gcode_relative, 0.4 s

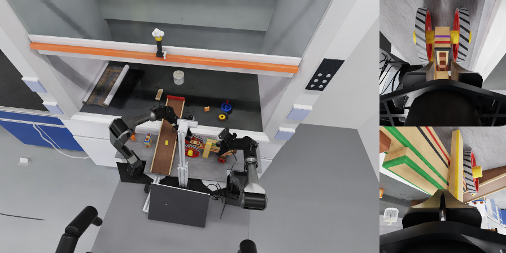R 143 -159 116, 33 59 -74, -87 49 0, 0. L 180 10 90, -7 -57 -82, 100 -6 -4, 28. Camera -461 -101 1108, 57 10 -82, 17 -98 1

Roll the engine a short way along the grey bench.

T1 G91 G1 X-4.2 Y-0.4 Z-9.1 A-0.1 B1.5 C0.2 S0.0
T2 G91 G1 X0.0 Y0.0 Z-0.3 A0.0 B0.0 C0.0 S27.5
